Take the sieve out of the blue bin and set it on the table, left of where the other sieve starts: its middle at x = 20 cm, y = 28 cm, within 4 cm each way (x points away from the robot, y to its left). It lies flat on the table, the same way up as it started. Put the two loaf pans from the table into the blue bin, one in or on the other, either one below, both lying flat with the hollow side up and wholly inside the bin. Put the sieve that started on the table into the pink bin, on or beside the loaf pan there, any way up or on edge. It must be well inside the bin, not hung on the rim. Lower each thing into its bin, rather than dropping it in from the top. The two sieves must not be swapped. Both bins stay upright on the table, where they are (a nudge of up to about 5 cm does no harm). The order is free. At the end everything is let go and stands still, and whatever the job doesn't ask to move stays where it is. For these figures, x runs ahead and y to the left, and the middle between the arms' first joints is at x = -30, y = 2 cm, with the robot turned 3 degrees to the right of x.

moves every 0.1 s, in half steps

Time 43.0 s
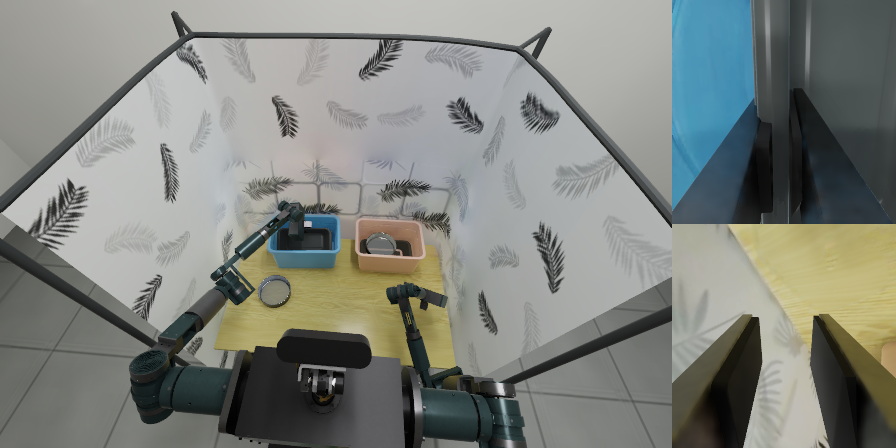C552 R602785381550582528420531551022e583773293 L466785464520593530501530405004e408718367

L502594497
L501572496
L499548494
L501530498500500500514
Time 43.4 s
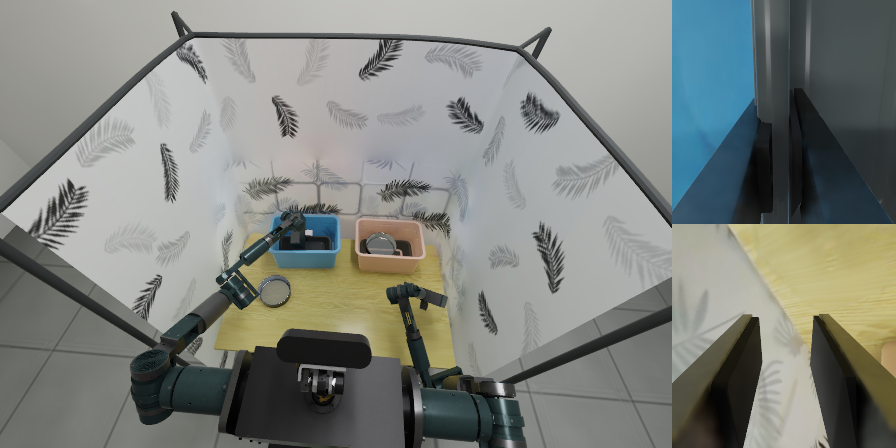C552 R602785381550582528420531551022e583773293 L466798463520593530501530405009e412721366

L501522498
L499518502500500500496
L499516502500500500492
L500514503500500500506
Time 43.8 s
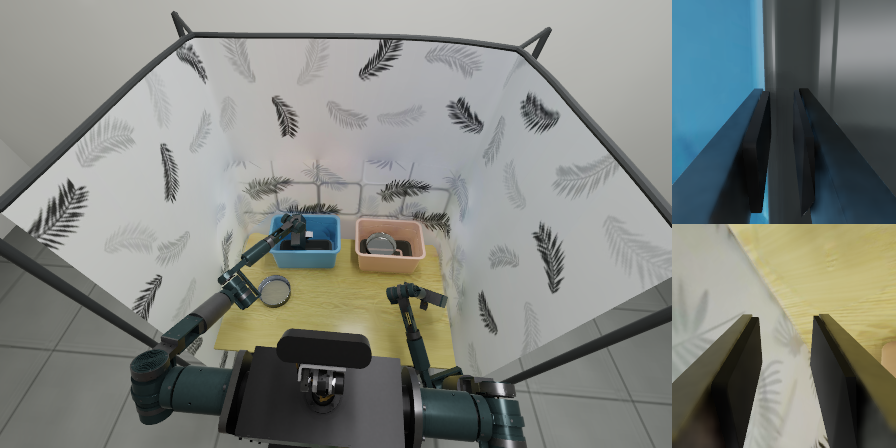C552 R602785381550582528420531551022e583773293 L466801464520593530501531405013e413721366

L500512503500500500508
L500506500500500500513
L500502500500500500511
Le500490503
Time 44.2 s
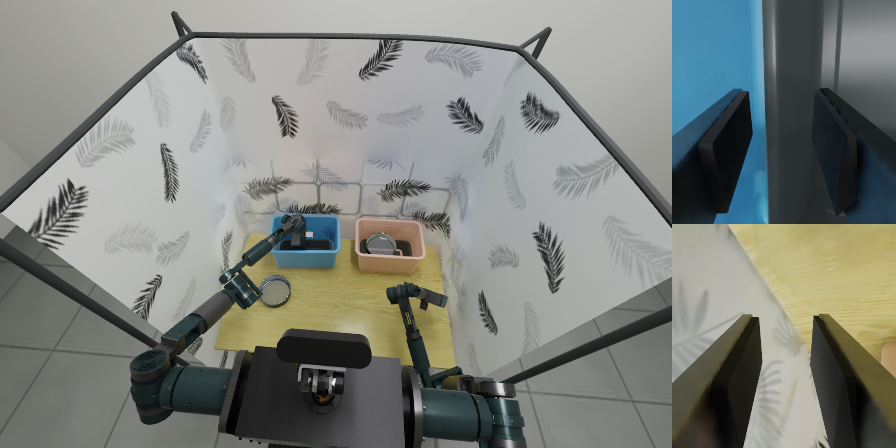C552 R602785381550582528420531551022e583773293 L466802464521593530501531405028e415720366

hold
hold
hold
hold
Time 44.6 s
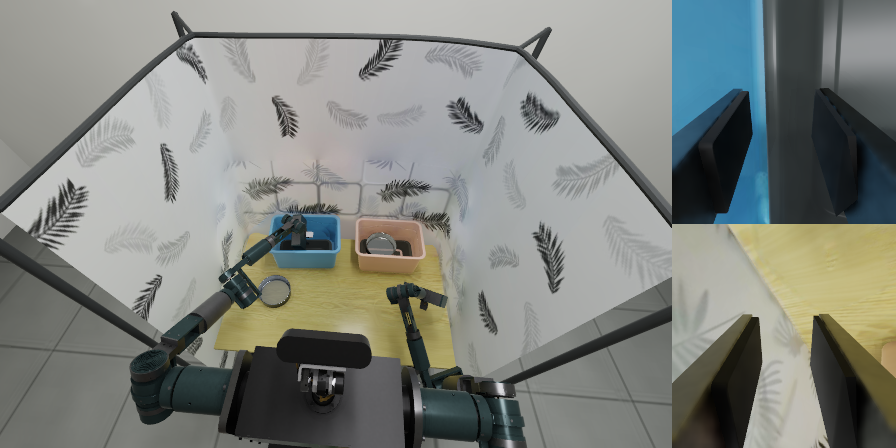C552 R602785381550582528420531551022e583773293 L466802464521593531501531405028e414719366

hold
L500468500
L500434500
L499400502
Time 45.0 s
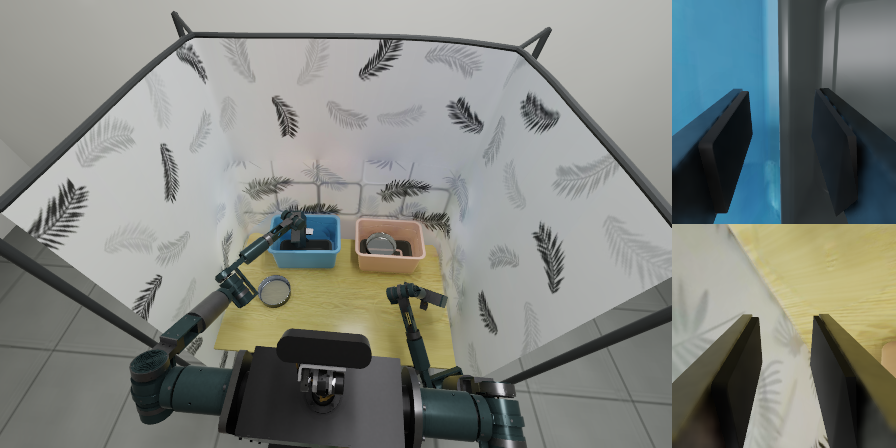C552 R602785381550582528420531551022e583773293 L467793464521593530501531405028e411718367

L499374502
L501366506
L502372504
L500404503
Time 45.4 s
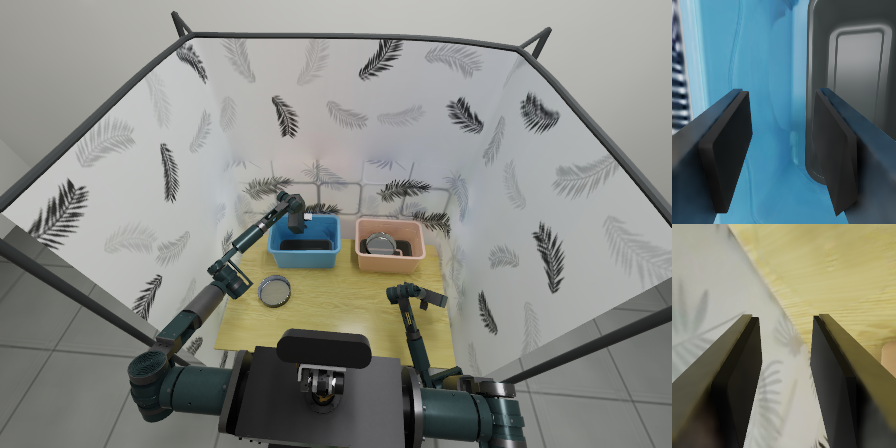C552 R602785381550582528420531551022e583773293 L467766464521593531501531405028e407711370

L500440503
L502472501e510492500
L502490501e511500499
hold
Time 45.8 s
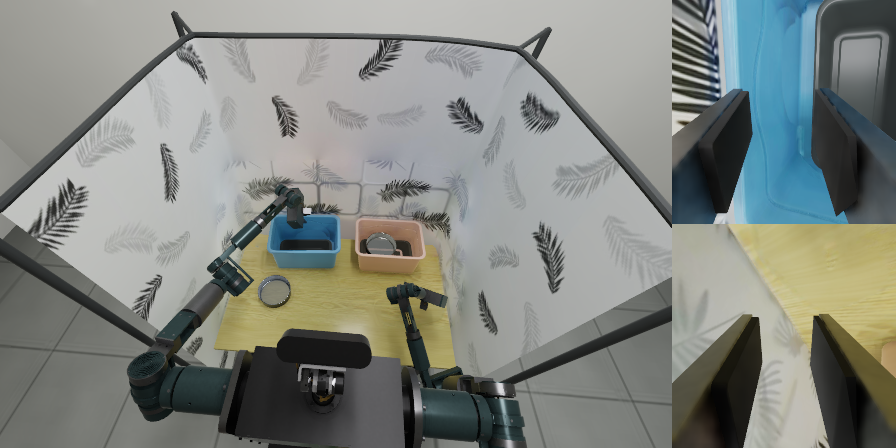C552 R602785381550582528420531551022e583773293 L466761465521593531501531405028e407708370

hold
hold
hold
hold
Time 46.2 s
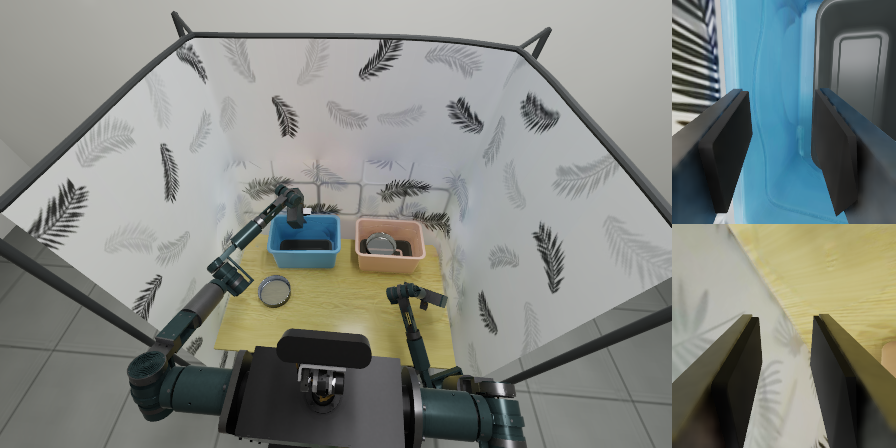C552 R602785381550582528420531551022e583773293 L466761465521593531501531405028e407708370

hold
hold
hold
hold
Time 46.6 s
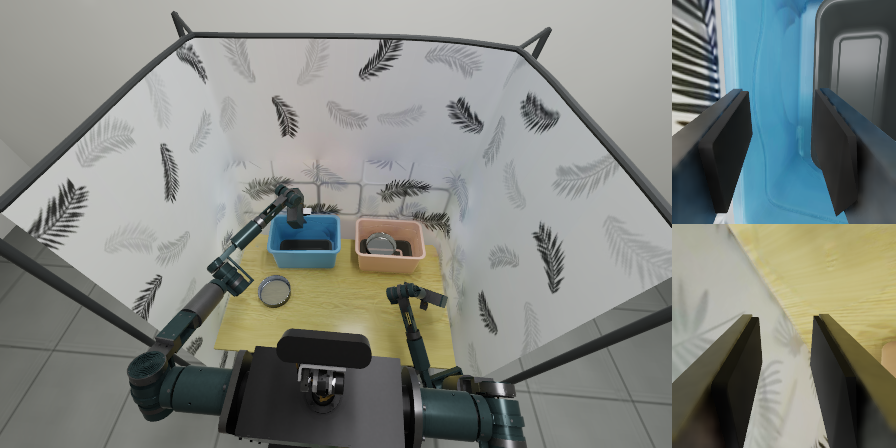C552 R602785381550582528420531551022e583773293 L466761465521593531501531405028e407708370

hold
hold
hold
hold
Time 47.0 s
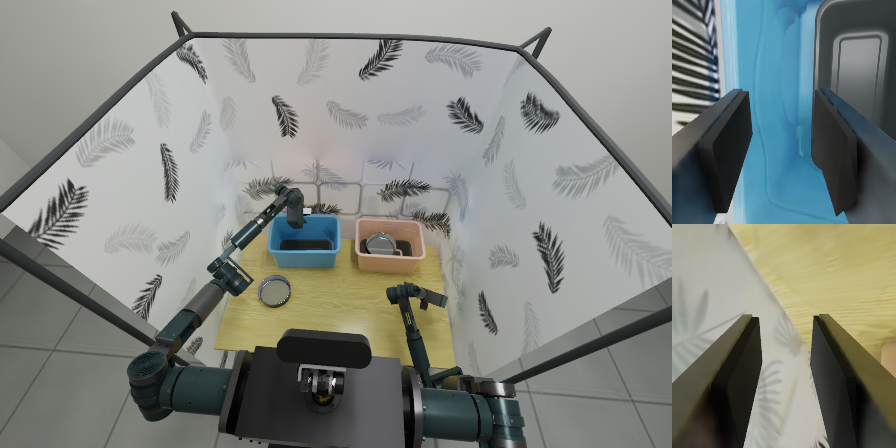C552 R602785381550582528420531551022e583773293 L466761465521593531501531405028e407708370

done
